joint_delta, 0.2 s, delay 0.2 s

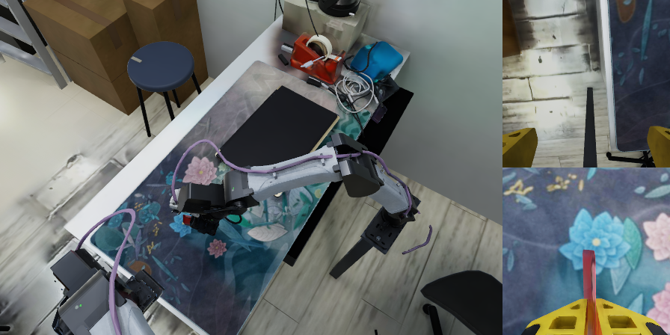R joints 47 131 109 -39 8 18, 396 83 72, 42 26 -87, 46 -89 -4, 4. L joints 1 93 89 -78 0 -2, 315 318 189, 14 1 -99, 5 -100 0, 76. Camera 82 221 899, 33 -38 -87, -75 -66 0

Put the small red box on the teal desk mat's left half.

R507530507535510506496 L500500500500500500499
